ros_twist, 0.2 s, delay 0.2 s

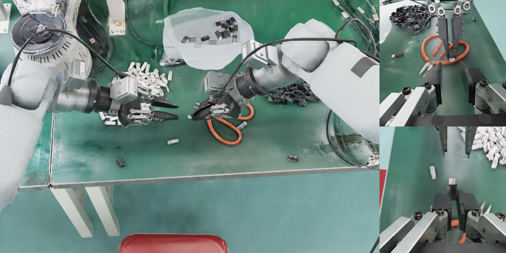R 620 -12 58, 0 64 -77, 100 0 0, 10. L 623 35 76, 1 -89 -46, -100 0 -1, 20. Camera 86 31 1068, 45 -2 -89, -5 -100 0

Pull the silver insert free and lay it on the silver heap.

right_twist: {linear: {x: 0.000, y: 0.000, z: 0.000}, angular: {x: 0.00, y: 0.00, z: 0.00}}
right_gripper: {position: 0.000}
left_twist: {linear: {x: -0.002, y: -0.028, z: -0.016}, angular: {x: 0.01, y: 0.00, z: 0.00}}
left_gripper: {position: 0.020}
